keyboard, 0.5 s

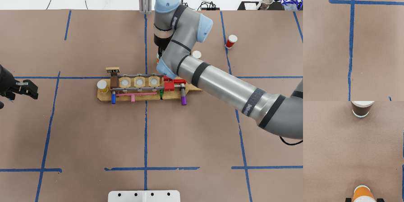R 56 762 502, 0 100 -1, 2 -1 -100, 41. L -432 643 256, 1 100 0, -100 1 -4, 72. Camera 813, 1 94 35, 100 -2 0

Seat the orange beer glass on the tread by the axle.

R> a8 r50 s8 x40 L> x1
